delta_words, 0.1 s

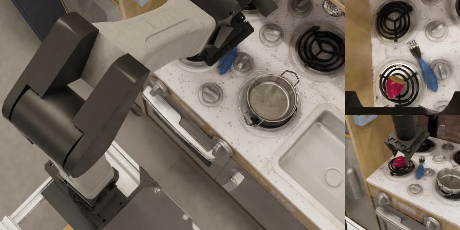R 51 742 335, 17 89 42, 64 23 -74, 49. Camera 824, 0 97 25, 100 0 0

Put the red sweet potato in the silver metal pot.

R right 5 up 6 away 11 tipnear 2 cw 10 open 6
